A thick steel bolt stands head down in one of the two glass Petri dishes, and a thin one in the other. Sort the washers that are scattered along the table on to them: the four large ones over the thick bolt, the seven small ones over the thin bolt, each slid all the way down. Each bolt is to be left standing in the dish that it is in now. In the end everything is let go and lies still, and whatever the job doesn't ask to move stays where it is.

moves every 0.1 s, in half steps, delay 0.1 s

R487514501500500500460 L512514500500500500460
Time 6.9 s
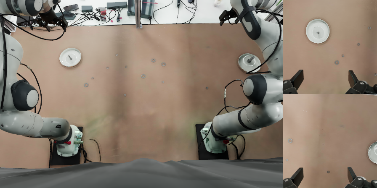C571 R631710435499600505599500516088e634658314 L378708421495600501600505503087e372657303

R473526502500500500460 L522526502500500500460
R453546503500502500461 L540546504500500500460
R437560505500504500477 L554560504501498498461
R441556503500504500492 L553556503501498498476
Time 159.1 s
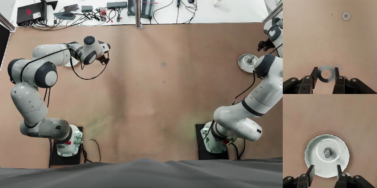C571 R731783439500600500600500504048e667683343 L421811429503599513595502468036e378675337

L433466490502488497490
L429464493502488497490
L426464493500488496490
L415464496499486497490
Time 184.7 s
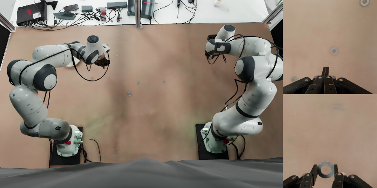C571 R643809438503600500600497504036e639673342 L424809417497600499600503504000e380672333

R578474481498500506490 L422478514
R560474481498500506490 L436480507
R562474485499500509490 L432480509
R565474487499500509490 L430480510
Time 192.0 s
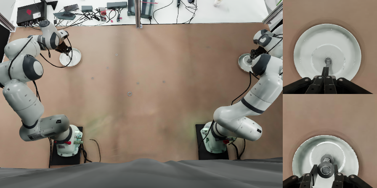C571 R731809439500600500600500504036e670692349 L348806444500600500600500504000e357680341

hold
R502502501 L501494498500500500531
R503508502 L501490498500500500531
R503516502 L501486498500500500530
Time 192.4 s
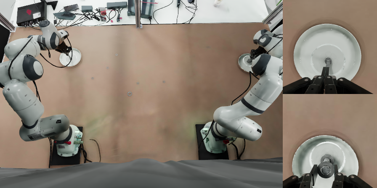C571 R731809439500600500600500504036e670692349 L348806444500600500600500504014e357679341

R503524502 L501482498500500500517
R503530502 L501476498
R502532504 L500474496
R502530504 L503470495
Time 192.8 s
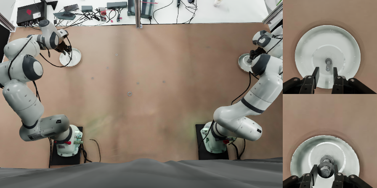C571 R731812439500600500600500504036e670693350 L348805445499600501600500504031e357679340

R502528504 L504468493
R502524504 L511468490
R502522504 L518470490
R501518506 L526474488
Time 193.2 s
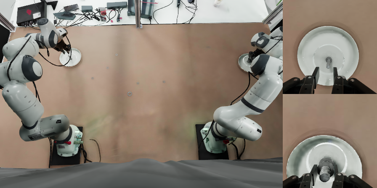C571 R731816439501600499600499504036e671695350 L348801445499600501600501504031e358677339

R501516506 L532478487
R501510506502500501514 L537484483
R501506506502500501512 L540488478
R501502506502500501512 L542492475
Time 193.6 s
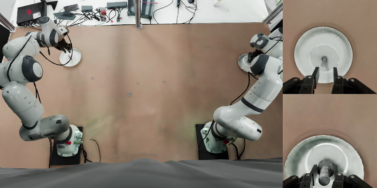C571 R731818439501600500600499504038e671696351 L352798445500600501600500503031e359676338

R502500504502500501508 L545494474
R502482504 L545498474
R502464504 L546500477
R502434504 L543502477
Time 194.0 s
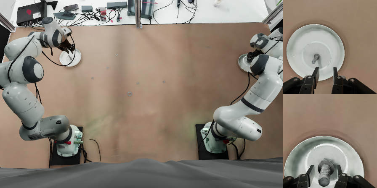C571 R731818439501600500600499503049e671695351 L359798443500600500600500502031e361675337

R500408500 L539502480
R497408493 L530502483
R479404484 L527502484
R462408478 L526502486
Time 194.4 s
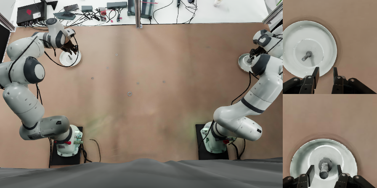C571 R732808441501600502600499503049e670692349 L364799441500600499600500502031e363675337

R452418472 L526502486
R427440463 L527502487
R408462455494500501500 L527502487
R395478449494502501500 L529502485
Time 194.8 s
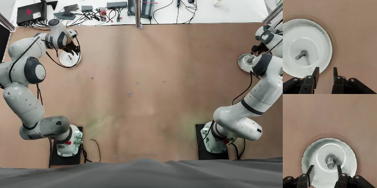C571 R725797440500600502600500506048e665685345 L369800440501600499600499502031e364674336

R419486456494504501500 L520500487
R421490457497506501500 L520500487
R422494455498506499500 L520500487
R411496453499506497500 L525502487
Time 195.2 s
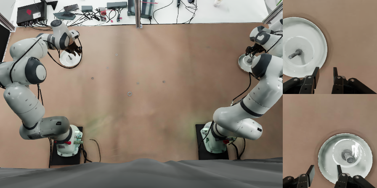C571 R714797437499600501600501506049e661679342 L372801439501600499600499502031e365674336

R429494459 L519500489
R423492458 L519500489
R418490457 L519500489
R410492455 L523502486
